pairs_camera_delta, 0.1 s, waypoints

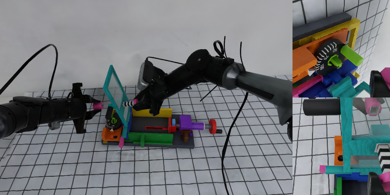R -26 16 557, -73 42 54, 8 -73 68, 25. L -162 29 582, 44 -2 90, -9 -100 2, 22. Camera 577, -4 -69 -72

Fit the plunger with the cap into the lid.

R: position x=-1 y=+0 z=+2 rotation rx=+0.1 ry=+0.0 rz=-0.4 grip=-25 | L: position x=+0 y=+0 z=+0 rotation rx=+0.0 ry=-0.4 rz=+0.0 grip=-22
